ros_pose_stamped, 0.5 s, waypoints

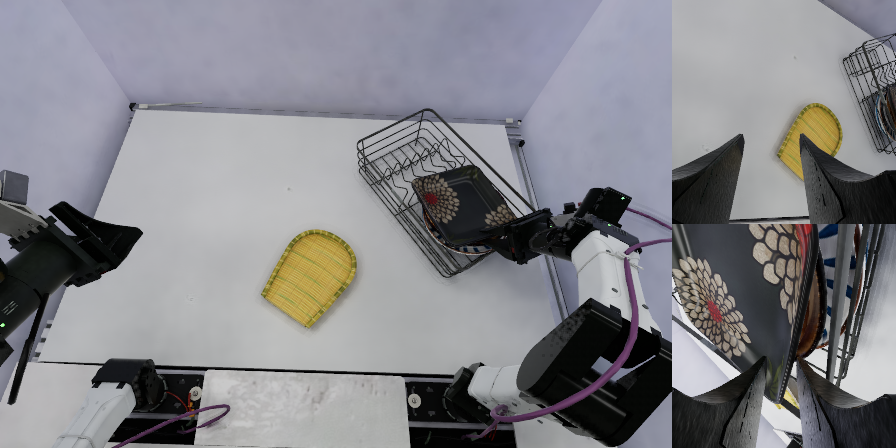R 317 -377 124, 57 28 -77, -70 -32 -63, 22. L 199 270 310, 89 -12 -44, 12 -86 49, 45. Camera -22 -45 789, 47 -1 -88, 3 -100 2
right_pose: {position: {x: 0.3165, y: -0.3767, z: 0.1240}, orientation: {x: -0.794, y: 0.506, z: -0.174, w: 0.289}}
right_gripper: {position: 0.0221}
left_pose: {position: {x: 0.1986, y: 0.2704, z: 0.3104}, orientation: {x: 0.826, y: 0.186, z: 0.498, w: 0.184}}
left_gripper: {position: 0.0447}

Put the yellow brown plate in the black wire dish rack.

right_pose: {position: {x: 0.3018, y: -0.3844, z: 0.1514}, orientation: {x: -0.794, y: 0.505, z: -0.180, w: 0.286}}
right_gripper: {position: 0.0224}
left_pose: {position: {x: 0.1985, y: 0.2703, z: 0.3103}, orientation: {x: 0.827, y: 0.186, z: 0.497, w: 0.184}}
left_gripper: {position: 0.0441}
